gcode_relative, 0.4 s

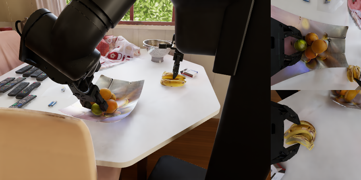R 161 -421 29, 0 31 -95, 32 -90 -29, 85. L 349 83 41, 8 -43 -90, -98 -19 0, 55. Camera -160 646 547, 43 -77 -48, -87 -48 0

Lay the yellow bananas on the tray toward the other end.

T1 G91 G1 X2.7 Y5.2 Z16.1 A0.3 B0.1 C0.0 S78.8
T2 G91 G1 X0.0 Y0.0 Z0.0 A0.0 B0.0 C0.0 S67.6
